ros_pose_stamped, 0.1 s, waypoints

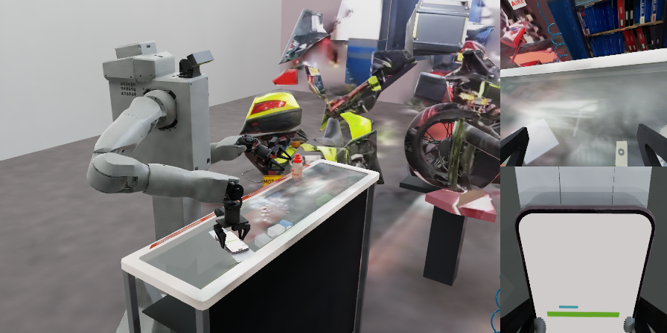R 410 -322 13, -2 -2 -100, 63 77 -3, 76. L 450 247 138, 93 1 -36, -11 -95 -30, 89. Camera 973 -1649 837, -33 88 -34, 94 35 0
right_pose: {position: {x: 0.4097, y: -0.3221, z: 0.0130}, orientation: {x: -0.337, y: -0.941, z: 0.015, w: 0.006}}
right_gripper: {position: 0.0755}
left_pose: {position: {x: 0.4498, y: 0.2469, z: 0.1376}, orientation: {x: -0.816, y: 0.129, z: -0.556, w: 0.093}}
left_gripper: {position: 0.0893}

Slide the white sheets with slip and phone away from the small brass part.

right_pose: {position: {x: 0.3944, y: -0.3467, z: 0.0149}, orientation: {x: -0.349, y: -0.937, z: 0.023, w: 0.006}}
right_gripper: {position: 0.0716}
left_pose: {position: {x: 0.4518, y: 0.2469, z: 0.1394}, orientation: {x: -0.816, y: 0.129, z: -0.556, w: 0.093}}
